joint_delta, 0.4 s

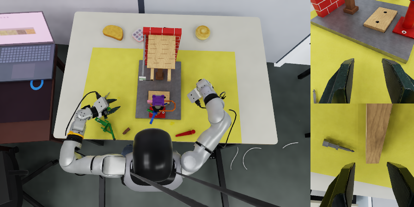R joints -104 -58 124 27 6 -1 53, 360 -276 56, 21 -36 -91, 87 49 0, 38. L joints -10 74 -12 0 -51 -1 -50, 282 174 91, 47 -78 -41, -87 -49 -6, 34. Camera -5 0 1024, 30 -1 -96, 0 -100 1

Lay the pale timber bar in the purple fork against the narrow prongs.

R539528479537452516499500 L470478477547499523478499
